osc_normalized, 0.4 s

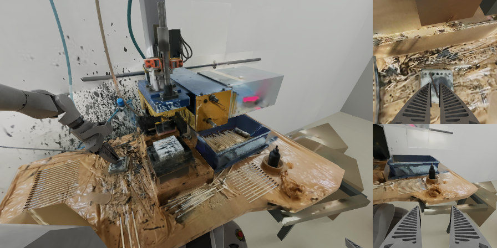R -66 -410 136, 87 2 -49, 8 -99 10, 74. L 292 403 44, 10 -35 -93, -96 -27 0, 19. Base. Camera -236 27 588, 85 3 -53, 3 -100 -1

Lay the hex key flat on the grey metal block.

[0.000, 0.000, 0.000, 0.000, 0.000, 0.000, -0.23, 0.001, -0.016, 0.013, -0.006, 0.004, -0.005, 0.66, 0.000, 0.000, 0.000]
